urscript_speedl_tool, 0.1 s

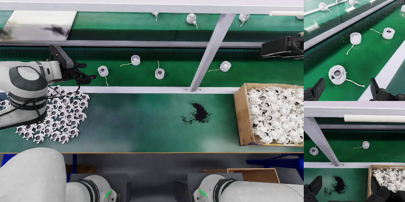R 330 304 278, 0 86 52, 100 1 -2, 89. L -279 610 442, 58 63 52, 67 0 -74, 84. Camera 720, 2 90 43, 100 -2 0

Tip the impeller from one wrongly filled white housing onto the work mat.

speedl(in_tool([0.000, 0.000, 0.000, 0.00, 0.00, 0.00]), a=5) # right
rq_move(0) # right
speedl(in_tool([-0.019, -0.043, 0.075, 0.00, 0.08, 0.02]), a=5) # left
rq_move(14) # left
